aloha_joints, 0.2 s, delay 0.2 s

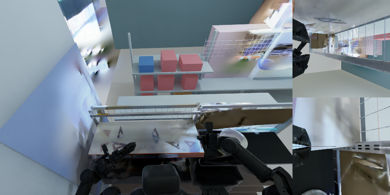R joints -65 -90 60 -123 -130 41 -51, 455 -370 45, 57 -4 -82, -7 -100 0, 2. L joints 29 45 23 -129 147 41 11, 366 141 124, 57 -82 0, 0 0 100, 26. Camera -51 34 1037, 70 2 -72, 0 -100 -3
[0.510, 0.779, 0.398, -2.247, 2.559, 0.722, 0.193, 0.28, -1.127, -1.577, 1.050, -2.139, -2.268, 0.708, -0.888, 0.03]

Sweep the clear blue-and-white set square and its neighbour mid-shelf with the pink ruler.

[0.510, 0.779, 0.398, -2.247, 2.559, 0.722, 0.193, 0.27, -1.101, -1.579, 1.077, -2.155, -2.228, 0.667, -0.865, 0.00]
